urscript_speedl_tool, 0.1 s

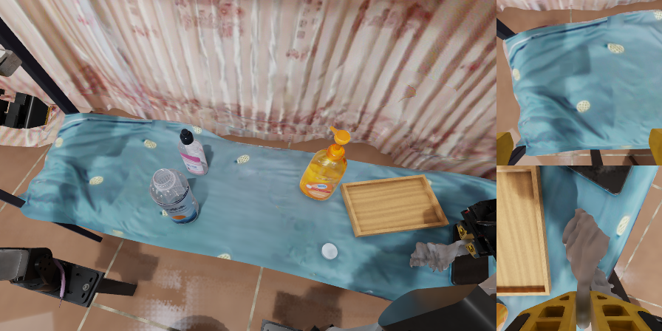R 423 498 111, 13 99 1, 13 -1 -99, 8. L -457 400 348, 10 88 46, 97 1 -24, 94. Camera 702, 0 87 48, 100 0 0

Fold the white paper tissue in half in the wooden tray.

speedl(in_tool([0.003, -0.080, 0.043, 0.00, 0.00, 0.00]), a=5) # right
rq_move(255) # right
speedl(in_tool([0.000, 0.000, 0.000, 0.00, 0.00, 0.00]), a=5) # left
rq_move(0) # left
